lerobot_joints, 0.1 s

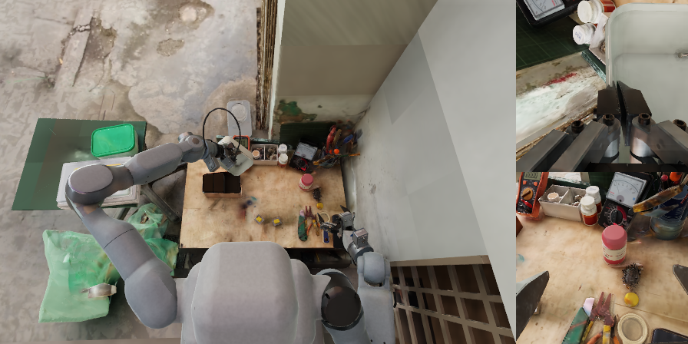R joints -123 69 70 136 28 -28 -30, 295 -320 260, 78 25 -58, 29 -96 -2, 101. L joints -38 -50 99 -90 2 -15 16, 569 40 242, 30 -58 -75, -32 68 -66, 3. Camera 60 -19 1337, 35 -1 -94, -2 -100 0
{"right_j1.pos": -123.1, "right_j2.pos": 68.7, "right_j3.pos": 70.4, "right_j4.pos": 136.3, "right_j5.pos": 28.3, "right_j6.pos": -27.7, "right_j7.pos": -30.2, "right_grip.pos": 100, "left_j1.pos": -38.3, "left_j2.pos": -50.3, "left_j3.pos": 98.9, "left_j4.pos": -89.9, "left_j5.pos": 2.0, "left_j6.pos": -14.5, "left_j7.pos": 16.0, "left_grip.pos": 3}

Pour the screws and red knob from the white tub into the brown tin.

{"right_j1.pos": -123.1, "right_j2.pos": 68.7, "right_j3.pos": 70.4, "right_j4.pos": 136.3, "right_j5.pos": 28.3, "right_j6.pos": -27.7, "right_j7.pos": -30.2, "right_grip.pos": 100, "left_j1.pos": -38.8, "left_j2.pos": -49.3, "left_j3.pos": 100.0, "left_j4.pos": -91.3, "left_j5.pos": 6.4, "left_j6.pos": -14.5, "left_j7.pos": 14.2, "left_grip.pos": 0}
